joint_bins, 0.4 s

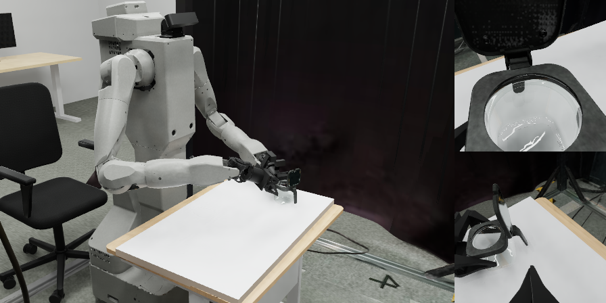R joints -22 -33 39 97 -36 -32 26, 600 4 152, 39 81 -44, 85 -50 -17, 0. L joints -3 33 -25 -97 26 7 10, 574 143 48, 79 -53 -29, -56 -83 0, 81. Camera 1367 -1444 872, -53 77 -34, 82 57 0

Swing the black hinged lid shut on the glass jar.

105 131 147 114 147 131 148 0 129 128 128 130 128 127 129 200
